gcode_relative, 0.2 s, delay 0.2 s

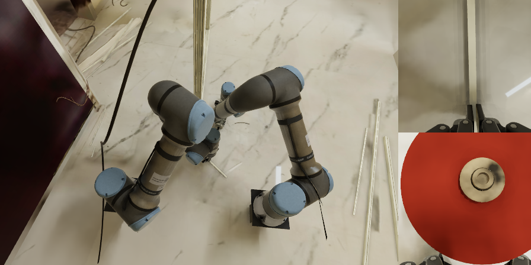R 656 -129 18, 21 -6 -98, -22 -98 1, 59. L 287 -45 20, 0 0 -100, 75 -67 0, 7. Camera -192 -6 1203, 48 3 -87, 9 -100 2

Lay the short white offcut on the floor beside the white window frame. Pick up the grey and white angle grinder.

T1 G91 G1 X-1.3 Y-2.4 Z23.6 A0.0 B0.0 C0.0 S19.4
T2 G91 G1 X21.1 Y42.0 Z13.0 A0.0 B0.0 C1.6 S0.1
